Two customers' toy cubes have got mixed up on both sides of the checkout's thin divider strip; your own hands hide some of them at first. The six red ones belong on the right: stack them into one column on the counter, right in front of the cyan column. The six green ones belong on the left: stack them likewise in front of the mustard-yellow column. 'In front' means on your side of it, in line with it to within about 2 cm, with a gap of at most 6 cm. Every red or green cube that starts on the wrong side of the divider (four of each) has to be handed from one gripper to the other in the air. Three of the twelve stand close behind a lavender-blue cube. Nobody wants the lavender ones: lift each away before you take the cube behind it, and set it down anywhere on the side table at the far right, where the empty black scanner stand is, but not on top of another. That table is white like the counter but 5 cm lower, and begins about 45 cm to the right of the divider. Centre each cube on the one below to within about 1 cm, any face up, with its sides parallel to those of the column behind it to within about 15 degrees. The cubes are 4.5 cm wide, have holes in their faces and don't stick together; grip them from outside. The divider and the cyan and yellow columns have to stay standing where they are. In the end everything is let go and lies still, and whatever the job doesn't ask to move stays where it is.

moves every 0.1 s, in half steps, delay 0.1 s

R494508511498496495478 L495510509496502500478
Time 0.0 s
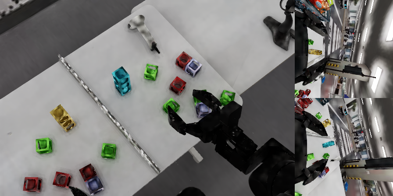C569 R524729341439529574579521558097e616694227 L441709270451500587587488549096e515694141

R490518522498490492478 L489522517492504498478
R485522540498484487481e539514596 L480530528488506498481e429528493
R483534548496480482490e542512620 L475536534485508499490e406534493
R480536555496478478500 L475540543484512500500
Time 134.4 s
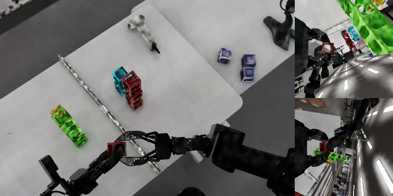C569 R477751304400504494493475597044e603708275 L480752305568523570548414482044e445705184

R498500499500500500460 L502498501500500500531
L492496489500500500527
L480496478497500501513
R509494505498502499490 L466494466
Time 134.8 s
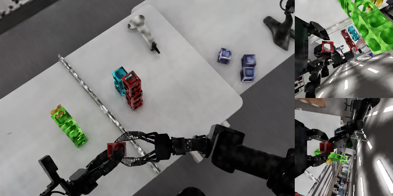C569 R477751304400504494493475597044e604708275 L480751304568523569548414481071e444704183

R519490510 L461490463
R522476530494516494490 L460490460
R517462545491526491490 L464488461
R512446545489530492490 L468488462
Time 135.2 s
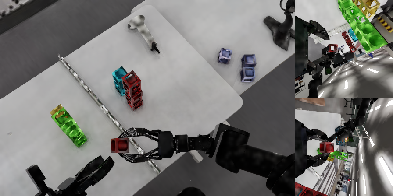C569 R480749308400507502500479598044e609706274 L473748297568523569548414482073e440701177

R512444550487532491490 L469490465
R510442549487530491490 L470490468
R509442550489530492490 L471492469
R510444553489532492490e516492479 L474492472
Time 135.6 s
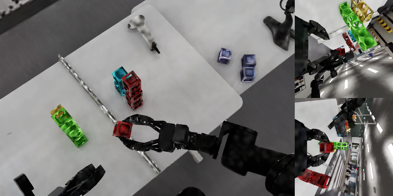C569 R482740319404517523522488597044e617701270 L467746290568523569548414482073e437698171

R510446553487532491490e504500480 L477492474
R508446557487532491490 L478492477
R508446561489532492490 L480494478
R507450563490532493490 L482496479
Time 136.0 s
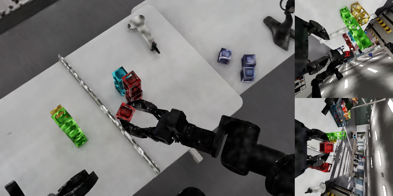C569 R484732330414528543543495590044e618701267 L462744286568523569548414482073e435695168

R508452566490530493490 L484496480
R507458567489530492490 L486496484
R508460570490532493490 L489498487
R502468547495520497490 L493500492
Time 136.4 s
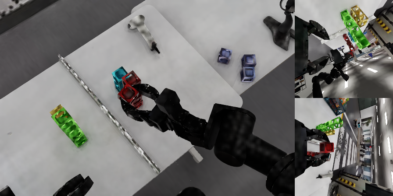C569 R487727343429539558562498578044e609707268 L460742283568524569548414482073e434693165

R503476538496516498490 L494500494
R508486540494518494490 L494500494
R503480540493516496490 L494500494
R503480536496514498490 L494500494
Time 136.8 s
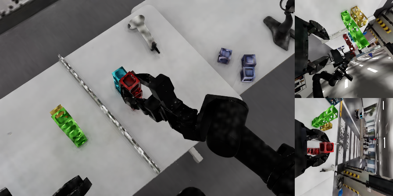C569 R488724350438545564572500569044e598711270 L459742282568524569548414482073e434692165

R505492530496512498490 L496500495
R503504520496508498490e486500518 L497502496
R503504520496508498490e495498522 L497502496
R506506519499508497490 L497502496
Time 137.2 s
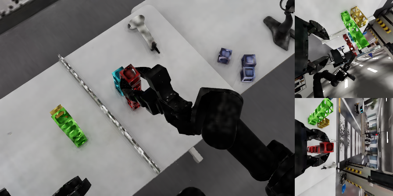C569 R488723355444548567577501564044e591713272 L458742281568524569548414482073e434692164

R503504515499506497490 L497502496
R501506514496506498490
R501502512496506498490 L498500499
R502500510e501496514
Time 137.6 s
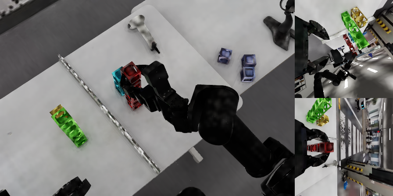C569 R489724358448550569580500560044e588713274 L458742281568524569548414482073e434692164

R500498504e511494513
R503500504
hold
hold
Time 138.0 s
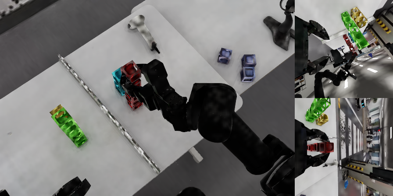C569 R489724359449551570581500559044e588713275 L458742281568524569548414482073e434691164

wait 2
R499514502
R498528504
R500534500
R500526500e521494507
R500516500e519492510
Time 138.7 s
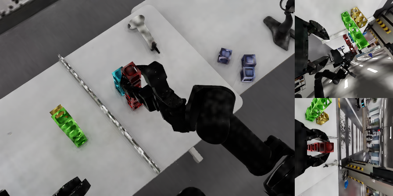C569 R489728359449550570581500559044e590712275 L458742281568524569548414482073e434691164

R502512501
R501508498500500500525
R501506498500500500525
R501504498500500500523
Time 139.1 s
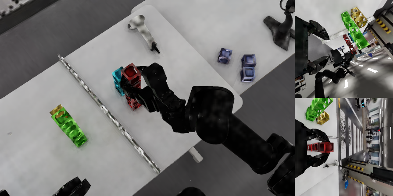C569 R489729359449550570581500559051e592712276 L458742281568524569548414482073e434691164

R500504500500500500511
R506494492
R513486484
R520468475
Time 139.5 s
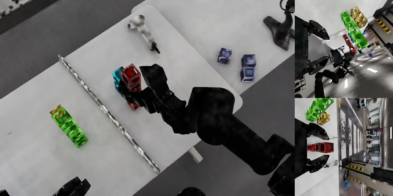C569 R489729358449550569580500559068e593712276 L458742281568524569548414482073e434691164

R526460469
R531450471e520496493
R536448476e520494497
R541444488
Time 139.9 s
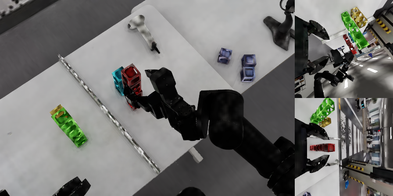C569 R495720351448551569580501560068e596711273 L458742281568524569548414482073e434691164

R540444489
R533452497
R525464500
R512480502e513492514
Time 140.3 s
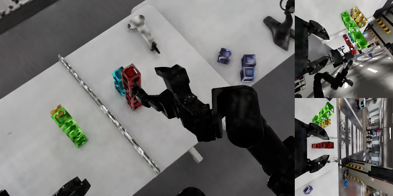C569 R501713349448551569580500560068e597711273 L458742281568524569548414482073e434691164

R505490503e515492515
hold
hold
hold
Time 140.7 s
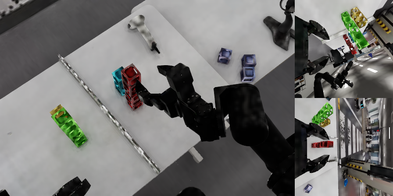C569 R502711349449550570581500559068e599710274 L458742281568524569548414482073e434691164

hold
hold
hold
hold
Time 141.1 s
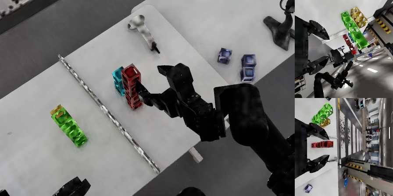C569 R502711350449550570581500559068e599710274 L458742281568524569548414482073e434691164

hold
hold
hold
hold
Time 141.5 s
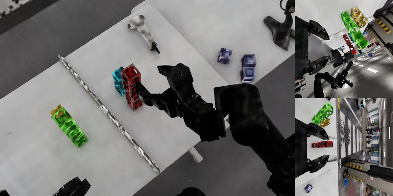C569 R502711350449550570581500559068e599710274 L458742281568524569548414482073e434691164

hold
hold
hold
